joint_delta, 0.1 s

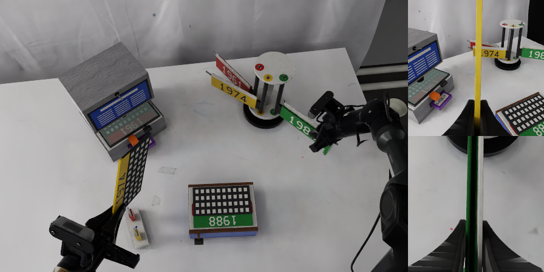R joints -14 112 -77 29 49 -70, 431 -328 99, 36 30 -89, 62 -78 -1, 11. L joints -31 35 -31 4 18 -4, 212 161 300, 82 -48 -29, -51 -86 -3, 4. Camera 3 7 944, 47 -3 -88, -11 -99 -2

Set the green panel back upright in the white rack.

R501509514519478480489 L500500500500500500496
